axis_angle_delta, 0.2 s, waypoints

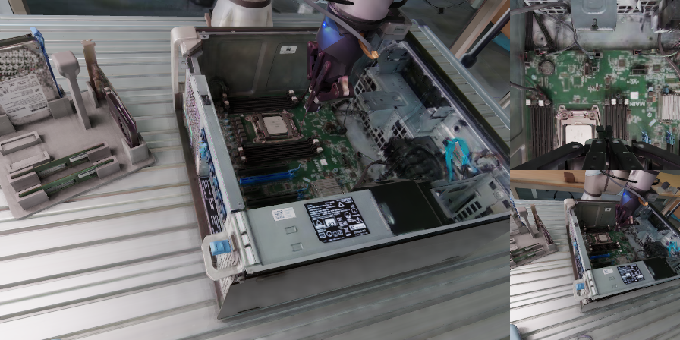R 371 16 121, -1 0 -100, 100 0 -1, 1. Camera 737 -264 497, -52 30 -80, 27 95 18

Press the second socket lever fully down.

position: 0.0 -3.6 -1.4; rotation: 0.16 -0.99 -0.04 0.2; gripper: 0.0
